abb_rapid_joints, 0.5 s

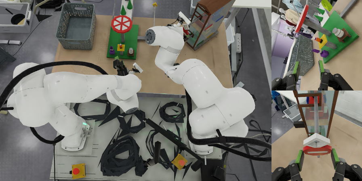R joints -38 -27 70 -131 -35 126 103, 506 -242 229, 54 -61 -58, -75 -66 -1, 59. L joints -43 -11 -29 -155 84 105 -83, 353 127 153, 95 26 -19, -4 -50 -87, 42. Camera -239 24 1178, 37 0 -93, 3 -100 1
T_ROB_R: MoveAbsJ [-38.2,-27.0,70.4,-131.5,-35.2,126.2,102.5], vmax, fine, tool0;
T_ROB_R: g_MoveTo 59.3;
T_ROB_L: MoveAbsJ [-43.1,-10.6,-28.6,-154.9,84.1,104.9,-82.6], vmax, fine, tool0;
T_ROB_L: g_MoveTo 42.5;

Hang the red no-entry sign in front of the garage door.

T_ROB_R: MoveAbsJ [-42.0,-25.4,70.3,-131.7,-38.1,129.3,102.2], vmax, fine, tool0;
T_ROB_R: g_MoveTo 18.8;
T_ROB_L: g_MoveTo 42.9;
